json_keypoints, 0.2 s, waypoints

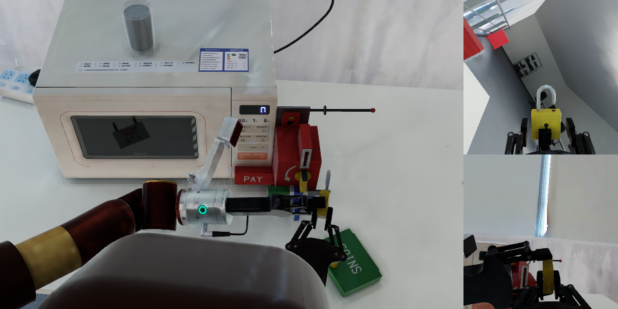R 430 -128 221, 88 -12 45, -19 -98 10, 14. L 439 -122 228, -4 -98 19, -43 19 88, 54. Camera -46 -22 939, 63 5 -78, 8 -100 0
{"right": {"points": [324.5, -113.7, 166.4, 433.5, -112.0, 219.2, 427.2, -144.9, 222.5]}, "left": {"points": [443.2, -4.1, 205.0, 422.7, -114.8, 260.7, 454.6, -128.8, 195.5]}}

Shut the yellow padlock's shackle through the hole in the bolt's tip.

{"right": {"points": [324.5, -113.4, 166.3, 432.2, -118.6, 219.9, 428.5, -138.1, 221.8]}, "left": {"points": [443.6, -2.6, 203.9, 423.3, -113.7, 259.0, 455.6, -127.2, 192.9]}}
